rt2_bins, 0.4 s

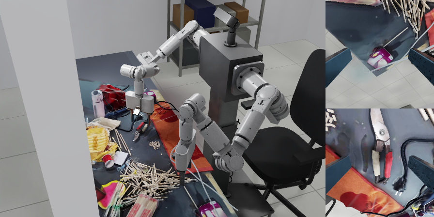R 426 -177 75, -1 -1 -100, 73 -68 0, 94. L 414 438 230, -3 1 -100, -62 -78 1, 94. Camera 869 1410 1292, -28 -78 -56, -94 34 0

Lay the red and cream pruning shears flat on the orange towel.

0 129 126 124 127 128 129 14 128 128 128 128 128 128 0
